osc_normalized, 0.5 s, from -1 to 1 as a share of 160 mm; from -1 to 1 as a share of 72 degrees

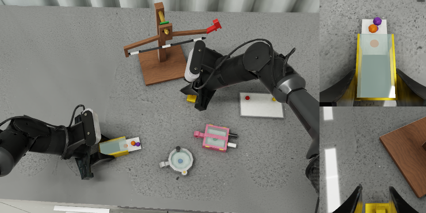R 397 -27 78, 17 65 -74, 98 -21 4, 27. L 240 175 20, 18 -59 -79, -95 -30 1, 40. Camera -1 -5 715, 46 7 -88, 6 -100 -4

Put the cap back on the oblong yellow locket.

[0.046, -0.034, -0.033, 0.017, -0.004, -0.007, 0.44, 0.000, 0.000, 0.000, 0.000, 0.000, 0.000, 1.00]
